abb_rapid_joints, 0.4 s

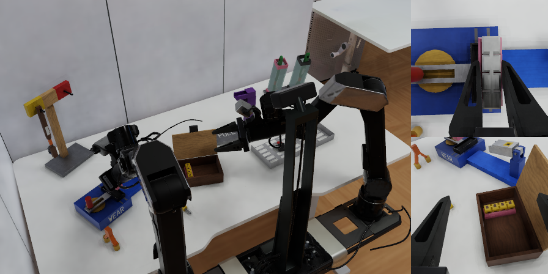R joints 50 104 -46 -46 17 1, 269 56 155, 39 89 -22, 90 -42 -10, 82. L joints -2 87 -47 8 15 -17, 334 359 92, 63 24 -74, 35 -94 -1, 22. Camera -504 504 922, 68 -36 -65, -48 -88 -1
T_ROB_R: MoveAbsJ [49.7,104.4,-45.6,-45.9,16.7,0.7], vmax, fine, tool0;
T_ROB_R: g_MoveTo 82.1;
T_ROB_L: MoveAbsJ [-1.9,86.7,-47.2,7.7,14.8,-17.3], vmax, fine, tool0;
T_ROB_L: g_MoveTo 21.8;

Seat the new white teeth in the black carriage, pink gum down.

T_ROB_R: g_MoveTo 82.8;
T_ROB_L: MoveAbsJ [-1.2,87.1,-46.8,7.2,15.0,-17.0], vmax, fine, tool0;
T_ROB_L: g_MoveTo 10.9;
